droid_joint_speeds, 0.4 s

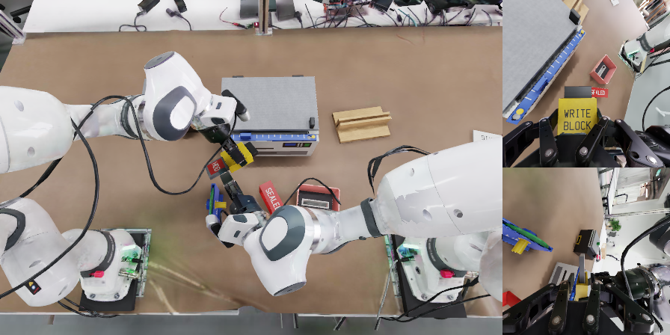R joints 56 19 33 -122 -102 120 38, 198 122 242, 80 43 -42, 35 25 90, 35. L joints -47 -4 -1 -138 -42 136 38, 266 90 219, -25 -40 -88, -79 -45 42, 72. Camera -14 35 938, 32 2 -95, 0 -100 -2

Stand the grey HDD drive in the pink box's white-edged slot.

[0.00, 0.07, -0.04, 0.06, -0.05, 0.02, 0.00, 0.58, 0.00, 0.00, 0.00, 0.00, 0.00, 0.00, 0.00, 0.62]
